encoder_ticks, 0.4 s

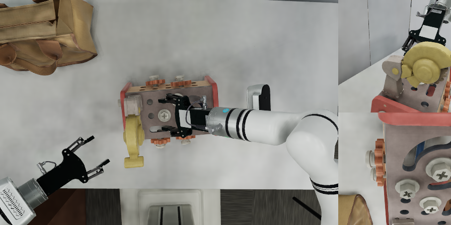R joints 58 98 -100 -55 -93 -79 -75, 400 10 211, -1 70 -72, -99 -11 -9, 61. L joints -16 -51 157 96 156 -35 -211, 310 180 209, 45 -75 -48, -85 -52 1, 61. Camera 489 4 858, -13 0 -99, 0 -100 0
2707,3157,911,1425,995,1150,1190,61,1866,1471,3834,3137,3821,1655,-352,61

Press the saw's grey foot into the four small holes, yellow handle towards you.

2708,3155,915,1424,997,1150,1190,62,1866,1473,3832,3136,3820,1649,-352,62
